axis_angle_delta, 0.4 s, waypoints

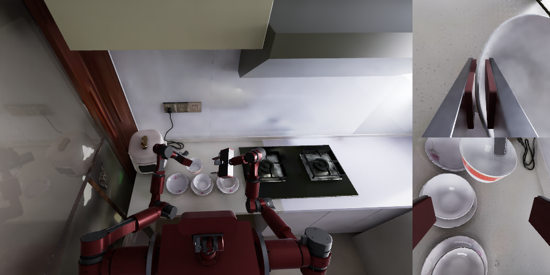R 502 -69 217, 32 58 -75, 95 -14 30, 83. L 591 81 144, 22 -57 -79, -70 -66 27, 7. Camera -119 19 1201, 66 -4 -75, -5 -100 1

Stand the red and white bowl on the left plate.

right position: -2.2 -10.3 -0.8; rotation: 0.38 -0.15 -0.91 19.7; gripper: 9.2
left position: -6.7 10.0 -3.5; rotation: 0.01 0.02 1.00 27.6; gripper: 0.0
